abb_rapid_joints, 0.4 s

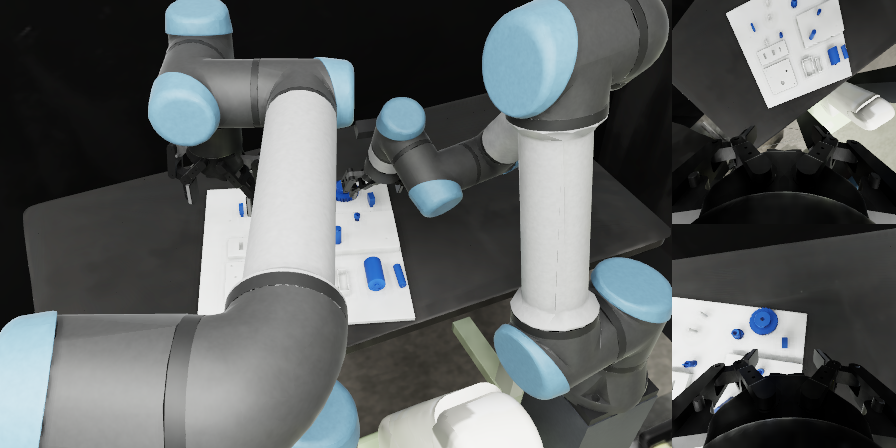R joints -174 -74 132 -174 -98 16, 505 -96 66, 43 -9 -90, -20 -98 0, 85. L joints -204 -117 117 -89 -89 17, 324 252 301, -1 1 -100, -66 -75 0, 85. Camera -441 413 974, 67 -30 -68, -41 -91 0
T_ROB_R: MoveAbsJ [-174.0,-73.6,132.2,-173.5,-97.6,15.9], vmax, fine, tool0;
T_ROB_R: g_MoveTo 84.9;
T_ROB_L: MoveAbsJ [-204.4,-117.1,117.1,-89.3,-89.4,16.6], vmax, fine, tool0;
T_ROB_L: g_MoveTo 85.0;

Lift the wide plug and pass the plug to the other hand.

T_ROB_R: MoveAbsJ [-173.9,-73.4,132.4,-173.5,-97.6,15.9], vmax, fine, tool0;
